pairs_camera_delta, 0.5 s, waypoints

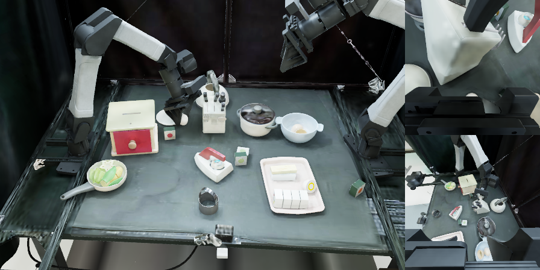R 230 -204 1100, -74 43 51, 17 -61 77, 74. L -74 -56 1389, 41 85 34, -51 52 -69, 55. Camera 846, 0 -78 -63

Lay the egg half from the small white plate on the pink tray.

R: position x=+0 y=+0 z=+0 | L: position x=+1 y=+1 z=+1 rotation rx=+0.0 ry=-0.2 rz=+0.3 grip=-5
